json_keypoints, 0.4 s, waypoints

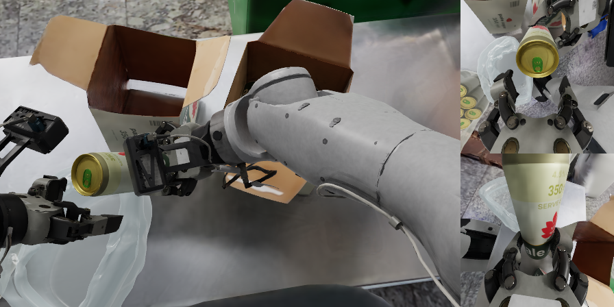R 405 110 278, -1 84 -54, 97 15 21, 58. L 341 172 332, 23 -49 -84, -48 -81 34, 87. Camera 180 7 912, 35 -4 -94, -12 -99 0
{"right": {"points": [406.8, 9.3, 343.1, 367.3, 104.4, 270.1, 443.0, 116.1, 286.4]}, "left": {"points": [312.6, 230.6, 432.8, 315.3, 129.0, 349.6, 366.2, 215.6, 313.8]}}

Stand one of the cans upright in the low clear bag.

{"right": {"points": [389.2, 17.2, 332.0, 363.3, 116.7, 264.8, 414.2, 123.3, 275.3]}, "left": {"points": [311.4, 229.5, 432.9, 315.6, 129.0, 348.8, 365.5, 215.4, 314.4]}}
